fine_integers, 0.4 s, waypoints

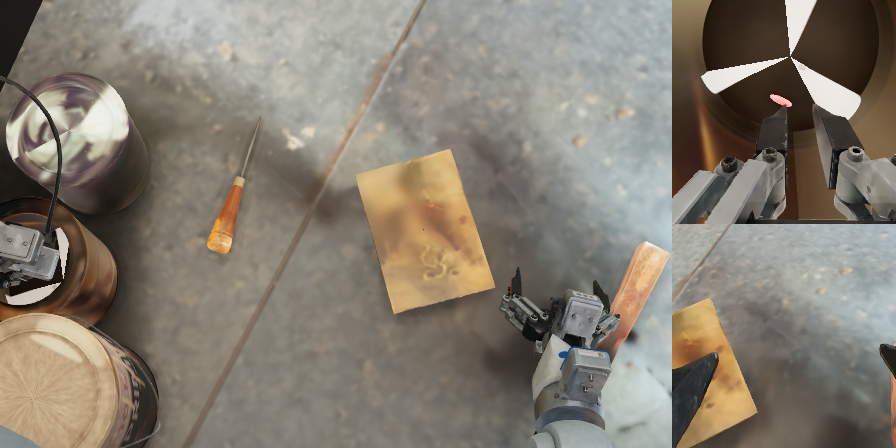R 427 -208 238, 81 12 -57, 14 -99 -1, 101. L 226 512 101, -1 0 -100, -100 -10 1, 17. Camera 136 3 1329, 24 8 -97, 31 -95 0
42665,-20774,23764,-27166,-1781,-14100,10140,22645,51208,10131,23243,-21077,-96,1668

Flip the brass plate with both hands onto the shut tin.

42665,-20773,23764,-27166,-1781,-14100,10140,23306,50368,20730,23045,-21366,140,1790
